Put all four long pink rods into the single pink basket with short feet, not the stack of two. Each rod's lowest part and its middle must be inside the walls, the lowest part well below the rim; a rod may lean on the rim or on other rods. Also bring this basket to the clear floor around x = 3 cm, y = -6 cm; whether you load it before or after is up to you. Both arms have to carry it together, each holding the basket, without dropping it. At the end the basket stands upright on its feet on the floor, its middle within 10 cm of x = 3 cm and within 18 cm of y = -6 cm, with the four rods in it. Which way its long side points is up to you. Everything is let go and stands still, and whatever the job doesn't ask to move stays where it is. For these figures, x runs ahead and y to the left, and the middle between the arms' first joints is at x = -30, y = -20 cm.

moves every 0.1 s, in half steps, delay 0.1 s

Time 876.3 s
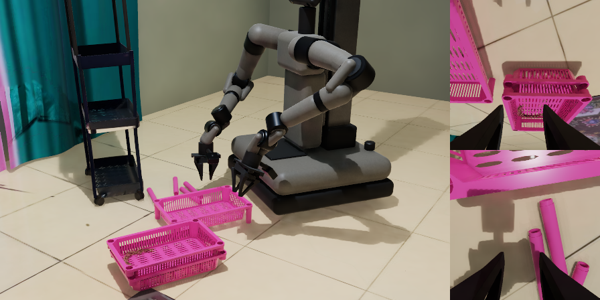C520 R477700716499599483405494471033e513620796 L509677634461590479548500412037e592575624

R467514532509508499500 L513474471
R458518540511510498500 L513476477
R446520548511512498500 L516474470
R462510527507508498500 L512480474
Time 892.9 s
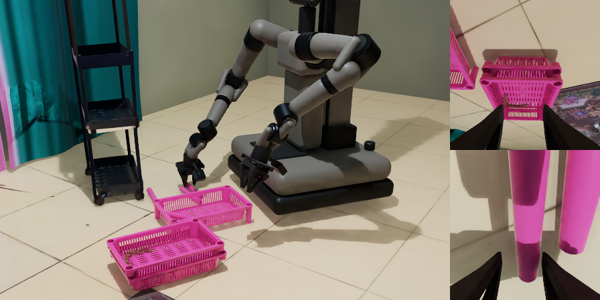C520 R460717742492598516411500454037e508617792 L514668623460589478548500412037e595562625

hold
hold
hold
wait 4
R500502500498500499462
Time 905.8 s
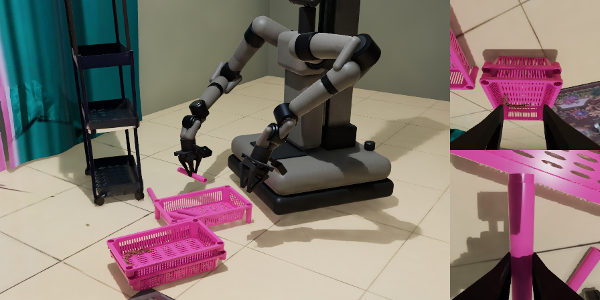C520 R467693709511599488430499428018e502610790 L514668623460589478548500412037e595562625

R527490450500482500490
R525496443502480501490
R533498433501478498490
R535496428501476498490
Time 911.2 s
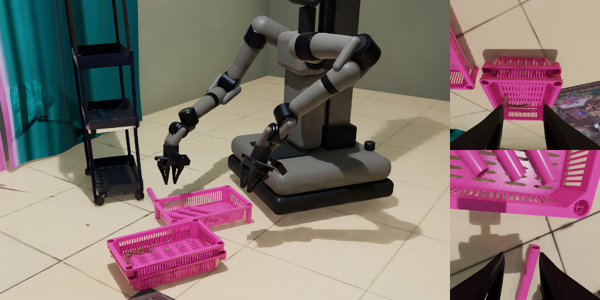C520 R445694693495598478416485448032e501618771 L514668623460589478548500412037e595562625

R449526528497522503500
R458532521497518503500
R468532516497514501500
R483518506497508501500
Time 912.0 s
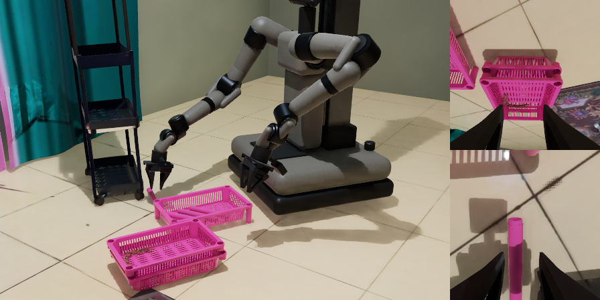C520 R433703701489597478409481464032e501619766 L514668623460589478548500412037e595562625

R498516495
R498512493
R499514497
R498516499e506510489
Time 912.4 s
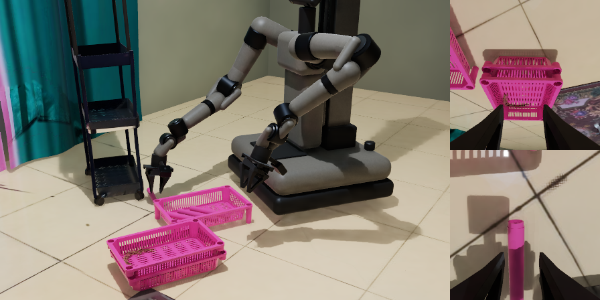C520 R432707701489597478408481465032e501620763 L514668623460589478548500412037e595562625

R499514497
R506510496
R506504496
hold
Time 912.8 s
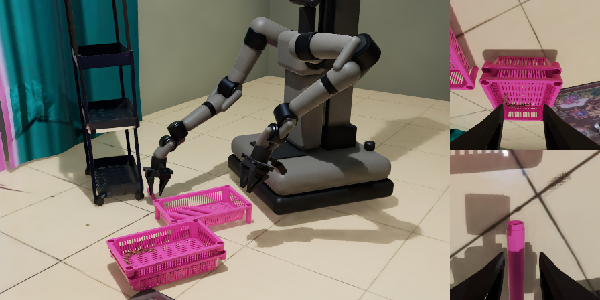C520 R432709701488597478408481465032e502621761 L514668623460589478548500412037e595562625

hold
R503506497500502500507
R506512496498502499507
R506516496
R506516500
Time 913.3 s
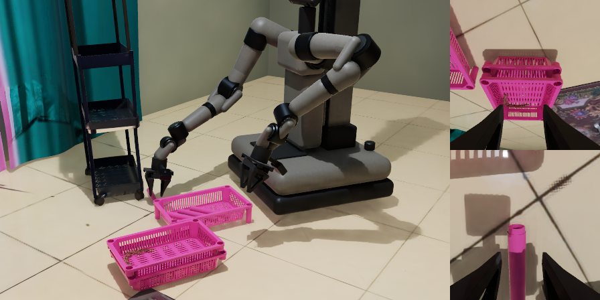C520 R432710700488597478408481465038e502621761 L514668623460589478548500412037e595562625

R505514498
R504510495
R501512496
R501514498
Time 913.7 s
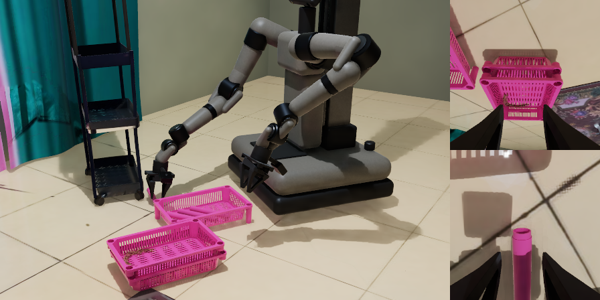C520 R433713700489597478408481466038e503621759 L514668623460589478548500412037e595562625

R500514500
R500512496
R500510496
R500508496
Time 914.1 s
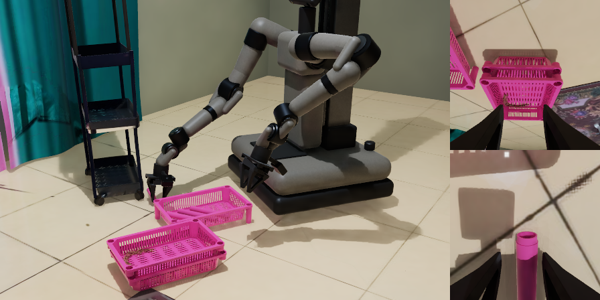C520 R434716701489597478408482466038e503621756 L514668623460589478548500412037e595562625

R497506497
R497506497
R496502494
R498502495
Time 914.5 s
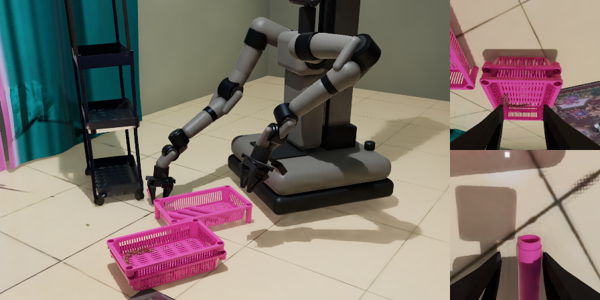C520 R434718701489597478408482466039e503621754 L514668623460589478548500412037e595562625

R500500500
hold
hold
hold
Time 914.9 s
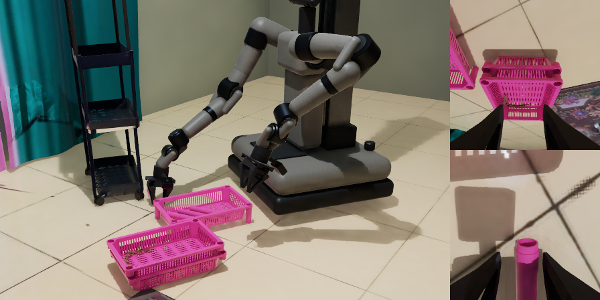C520 R434718700489597477408481465039e502620753 L514668623460589478548500412037e595562625

hold
hold
hold
R498500499500500500460
R500502500500500500460
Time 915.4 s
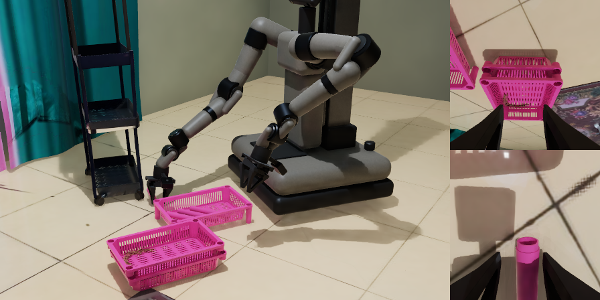C520 R434718700489597477408481465032e502620754 L514668623460589478548500412037e595562625

R498500499500500500476
R497500501500500500481
R500500500500500500481
R502500501501500498481
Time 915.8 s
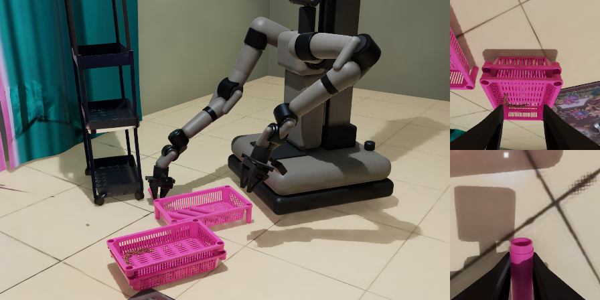C520 R433718700489597478408481466019e502620754 L514668623460589478548500412037e595562625

R501472498
R503448499
R501412503
R501392513
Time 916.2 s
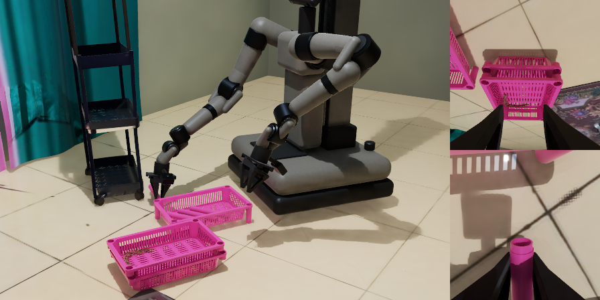C520 R435710698489597476408481466019e502621760 L514668623460589478548500412037e595562625

R526404503503492497490
R548422490504484495490
R566460484505480491490
R570486483505480491490
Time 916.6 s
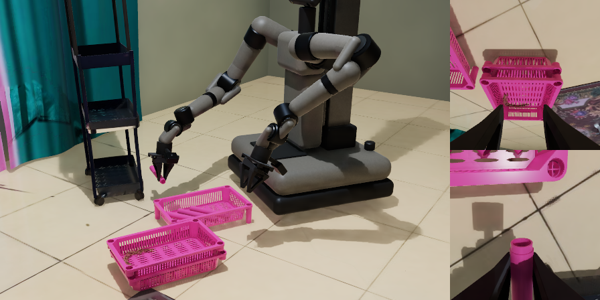C520 R440692696492597477411482459019e501618772 L514668623460589478548500412037e595562625

R571494481505482491490
R549496488505488493490
R548500486505488493490
R560500482505484493490
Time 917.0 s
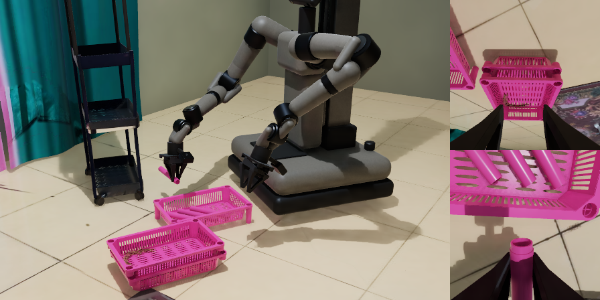C520 R452691692499598479415488448019e501617774 L514668623460589478548500412037e595562625

R576500473505478491490
R551498483505484493490
R547496483504484495490
R558494475504478495490
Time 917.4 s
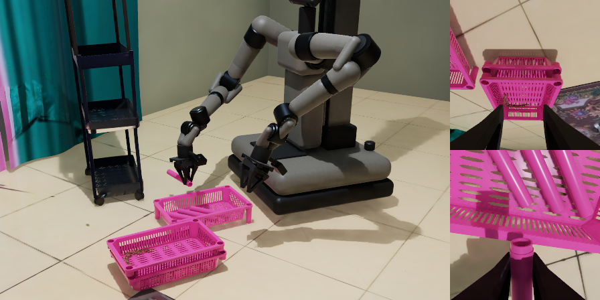C520 R464692690506598483421494439019e501617774 L514668623460589478548500412037e595562625

R576498466505474491490
R554496475504482495490
R549494478504484495490
R560494475506480496490
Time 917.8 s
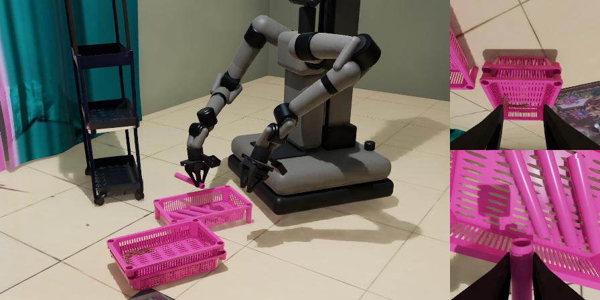C520 R475693685511599487429499429019e502617771 L514668623460589478548500412037e595562625

R577498471507474494490
R556496476504482495490
R548498479504484495490
R558504477506480496490
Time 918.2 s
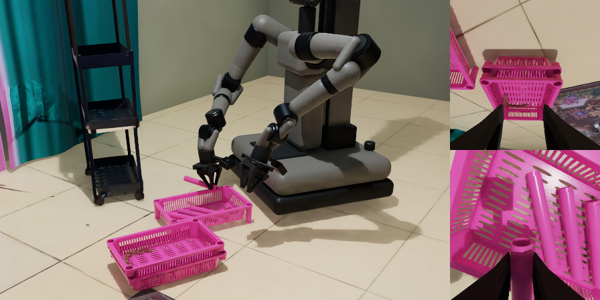C520 R487692680516598492439503421019e502617767 L514668623460589478548500412037e595562625

R576508473508476495490
R553504479506484496490
R542520484506486496490
R543540488508484496490
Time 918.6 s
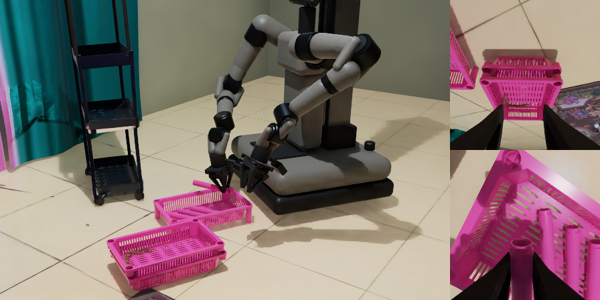C520 R497694675518598497450507414019e503618761 L514668623460589478548500412037e595562625

R553550490508482495490
R540544489504486495490e512506468
R515536493501494498490e506502477
R505532498
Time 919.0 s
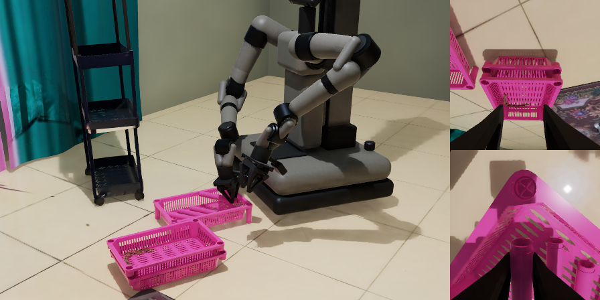C520 R504703674521598504458512410019e505620756 L514668623460589478548500412037e595562625

R506526496
R508520495
R506516496
R503512497500498500490
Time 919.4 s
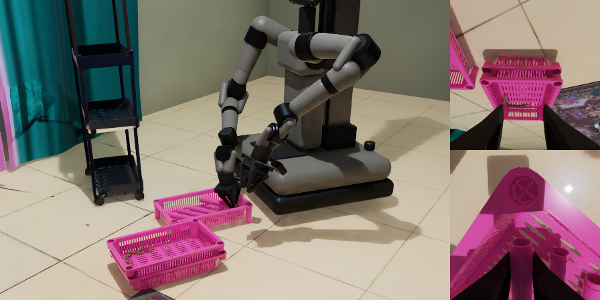C520 R505709674521598505459513410019e507621753 L514668623460589478548500412037e595562625

R504512495
R504512495
R504514495
R501508496
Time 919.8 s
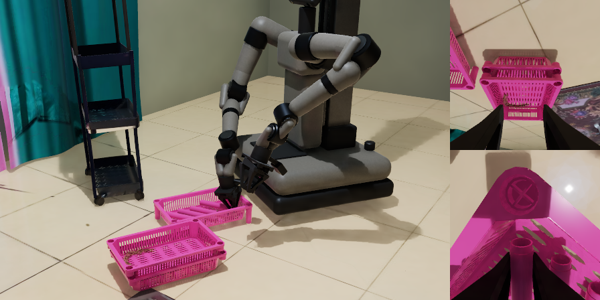C520 R505711674520598505459513410019e508622752 L514668623460589478548500412037e595562625

R501502496
R501498496
R501498496
hold
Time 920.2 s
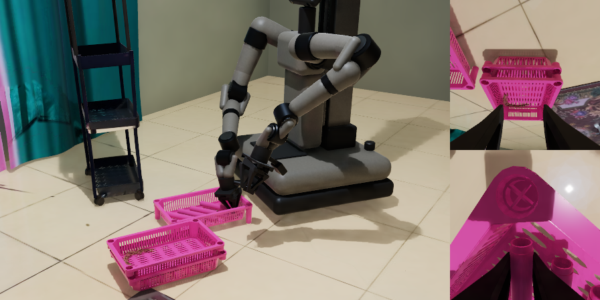C520 R505712673520598505459513410019e508622752 L514668623460589478548500412037e595562625

hold
hold
R501500498498498499515
R501500498498498499515
R500500500501500498514
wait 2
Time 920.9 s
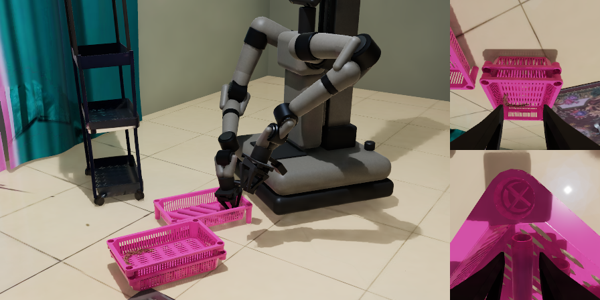C520 R505712673521598504460512409032e508622752 L514668623460589478548500412037e595562625

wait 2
R499474502
R499448502
R493418506
R489410517
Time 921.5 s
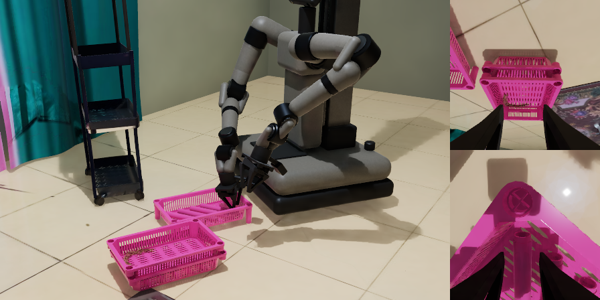C520 R506705672522598503460512409033e506620754 L514668623460589478548500412037e595562625

R484412537
R480416548
R476420566
R470418574e461424571
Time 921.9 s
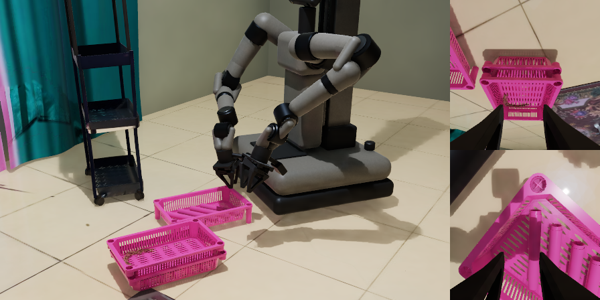C520 R504686677522598503461511409033e500613763 L514668623460589478548500412037e595562625

R479454552e473442543
R481486523
hold
R504502501
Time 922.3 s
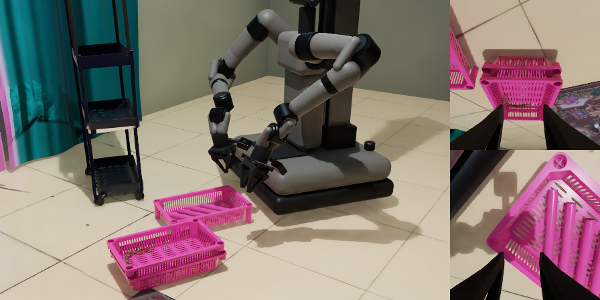C520 R500677685521598504461513409033e495604771 L514668623460589478548500412037e595562625

hold
R503502503
hold
hold
hold
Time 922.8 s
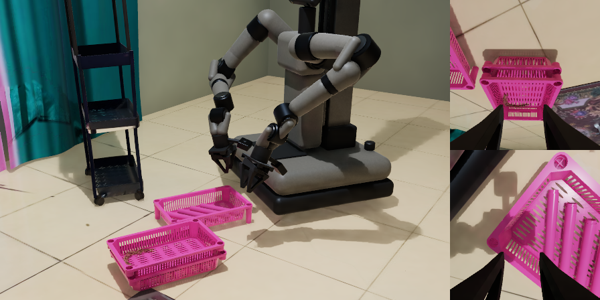C520 R500678686521598505460513409033e495604771 L514668623460589478548500412037e595562625

hold
hold
hold
hold
